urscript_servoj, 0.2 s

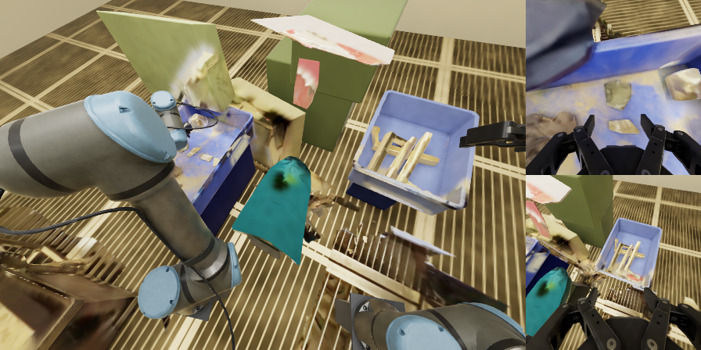R joints -73 -54 -110 -78 82 16, 376 -367 437, 49 -1 -87, -1 -100 0, 87. L joints -59 -114 -109 -30 101 -31, 581 557 72, 16 32 -93, 89 -46 -1, 86. Camera 78 2 767, 47 16 -87, 17 -98 -9
servoj([-1.2736, -0.9467, -1.9283, -1.3652, 1.4391, 0.2728]) # right
rq_move(1) # right
servoj([-1.0365, -1.9914, -1.9086, -0.5317, 1.7670, -0.5345]) # left
rq_move(4) # left

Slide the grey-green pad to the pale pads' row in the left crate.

rq_move(0) # right
servoj([-1.0387, -1.8181, -1.9246, -0.7948, 1.7025, -0.5252]) # left
